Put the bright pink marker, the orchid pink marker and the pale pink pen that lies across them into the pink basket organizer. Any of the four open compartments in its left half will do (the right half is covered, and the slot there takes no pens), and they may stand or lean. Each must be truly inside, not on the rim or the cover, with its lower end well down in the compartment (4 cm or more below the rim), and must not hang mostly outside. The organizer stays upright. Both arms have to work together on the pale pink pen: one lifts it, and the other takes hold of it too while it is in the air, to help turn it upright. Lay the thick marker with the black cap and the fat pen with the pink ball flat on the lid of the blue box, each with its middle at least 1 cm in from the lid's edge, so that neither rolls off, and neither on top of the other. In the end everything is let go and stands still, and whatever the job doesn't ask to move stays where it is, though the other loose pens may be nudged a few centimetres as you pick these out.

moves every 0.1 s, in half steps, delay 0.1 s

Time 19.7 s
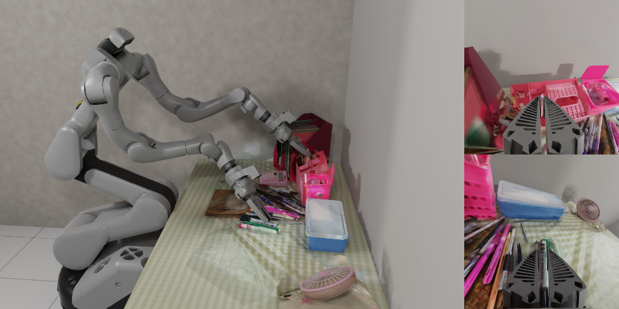C520 R535713649556564447456469416023e405642685 L586678735575565484480500402008e449629782

R497512498 L498548508
R494512499 L499530506
R493512501 L499520506
R493510501 L500510504
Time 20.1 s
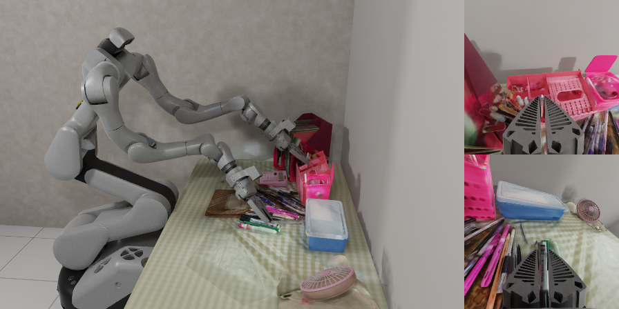C520 R535713649556564447456469416023e406642684 L586686735574565484480499402008e447631783

R493510501e496506491 L500506504
R493510501e496506491 L500502504
R491510500 L500502504
R491510500 L500502504
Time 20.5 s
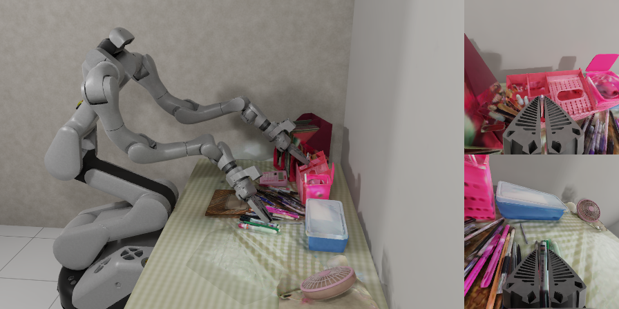C520 R535713648556564447456470416023e406642683 L586687735574565484480499402008e447631783

R492510502 L500502504
R492512502
R492512502
R492510502
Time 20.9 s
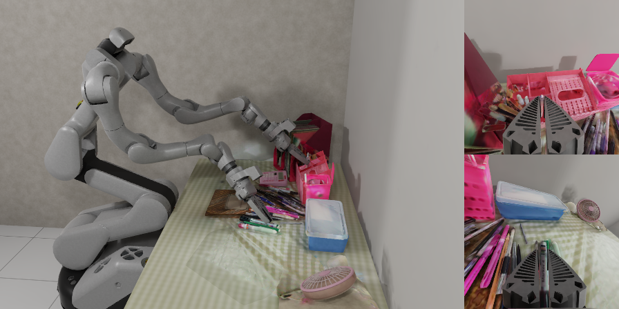C520 R535713648556564447456470416023e406642683 L586687735574565485480500402008e447631783

R490510501
R495502502
R498494499
R497498498
R495500497
R492504498
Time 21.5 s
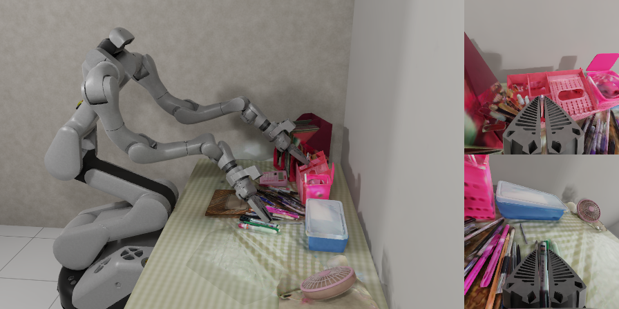C520 R535712648556564448456469415023e406642683 L586687735574565485480500402008e447631783

R491510500
R491514500
R491514500
R492510502
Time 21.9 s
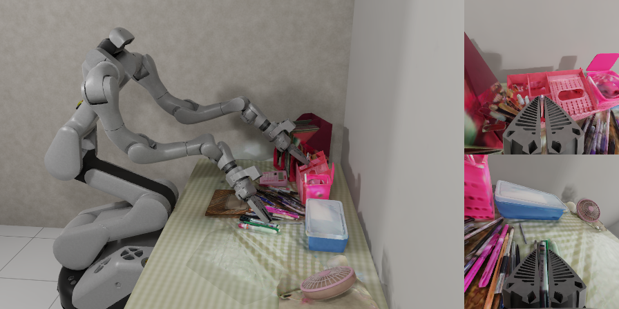C520 R535713648556564448456469416023e406642683 L586687735574565485480500402008e447631783

R494508503
R495506502
R495506502
R495506502
R495504502
R495504502
R496504503
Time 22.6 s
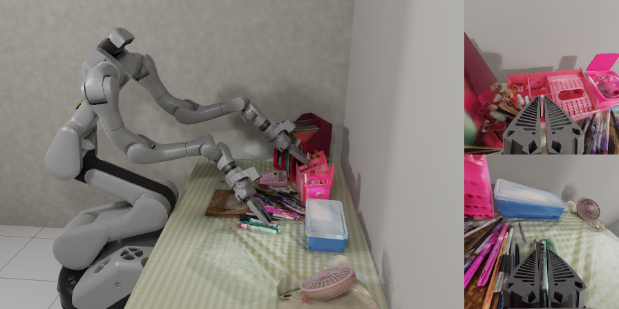C520 R534714648556564448456469416023e405643683 L586687735574565485480500402008e447631783

hold
hold
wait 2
R500500500500500500476 L500500500501500498515
R500500500500500500476 L500500500501500498515
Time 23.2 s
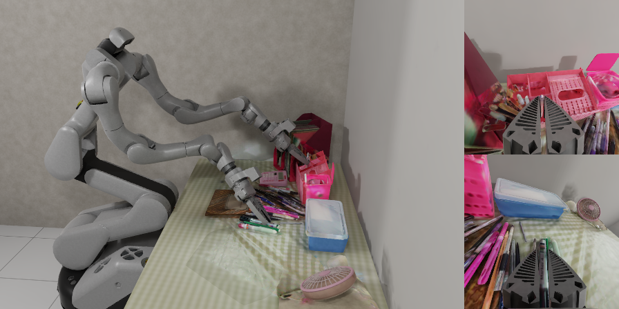C520 R534714648556565448456469416021e405643683 L586687736574565485480500402009e447631783

R500498500498500499482 L501498498500500500512
R500498500498500499482
R501498498500500500482
hold
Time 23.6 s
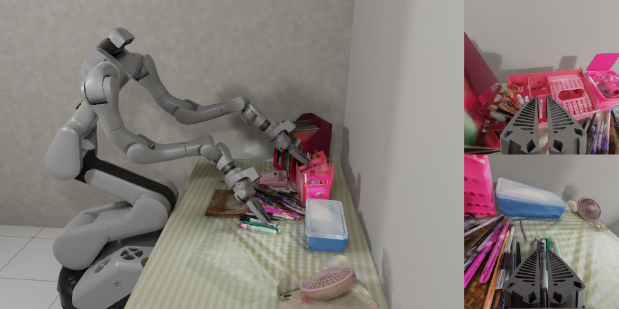C520 R534714648556564448457469415018e405643683 L586687736575565485480500402021e447631783

hold
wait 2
R502492497 L493492501
R501488498 L487484502
R504470497504498497490 L472476501
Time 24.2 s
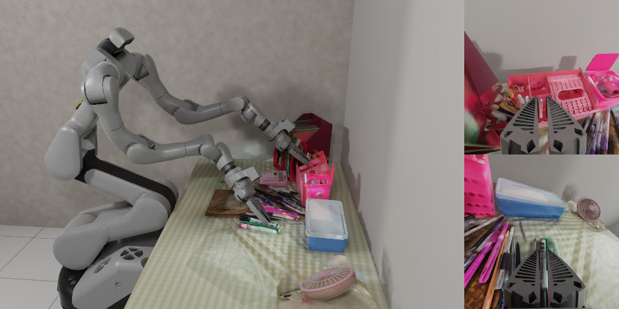C520 R534714648556565448457469415018e405643683 L585685736575565485480501402021e446631783

R507454499506496497490 L460470498500502500500
R514436499515490494490 L432474483501506503500
R523424496524486490490 L411482471502508505500
R540420486529484489490 L393500450502510508500
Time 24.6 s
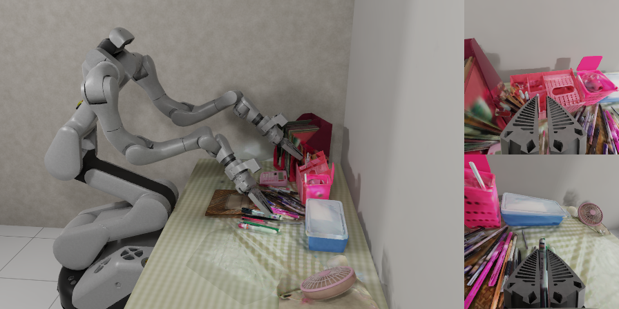C520 R537702648561566456460478411018e405644680 L575679734574566484478501403021e441635784

R556422485532480488490 L383512435501514510500
R588432478522484489490 L382528423501516510500e459522512
R609450473512490491490 L386538425504516509500
R627470477506496494490e604460445 L394546432504516509500
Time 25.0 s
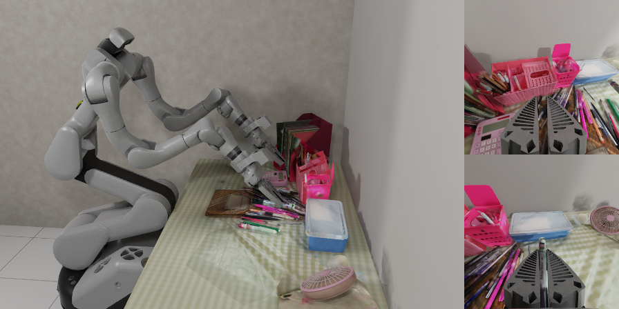C520 R549691645569569476470497405018e414644671 L552682719568570478468501405021e433641783

R639480472e614440451 L395548426504518509500
R640484466 L395552421504518509500
R638484474 L400550424504518509500
R616486477 L424554430502516508500
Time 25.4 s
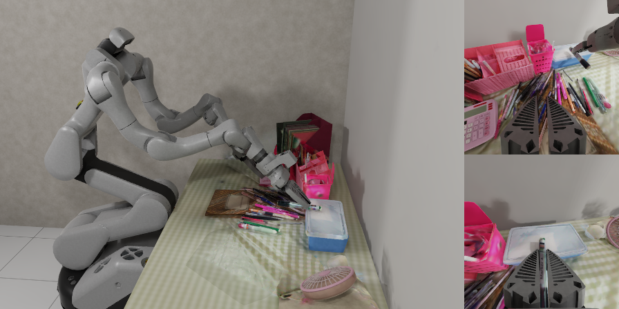C520 R574692640569569479471500404018e434632663 L531691703560575472456501410021e428644784

R597488483 L451558441502512505500
R565490490 L489558462
R542484494 L512556475e533478518
R523486499 L522536489e536474522
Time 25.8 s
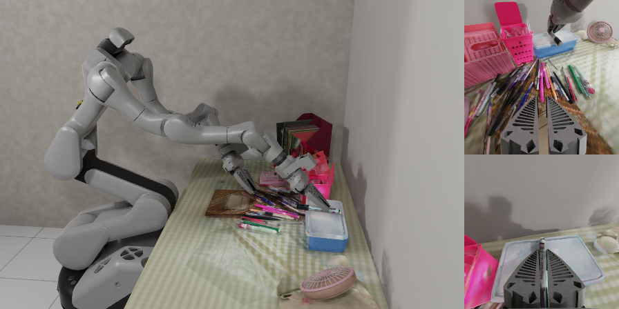C520 R590693637570569478471500404018e449616661 L521704691554578468449500414021e428644783

R512486500 L530518508
R506490501 L515506502
R505494503 L507502499
R503496502 L504498500
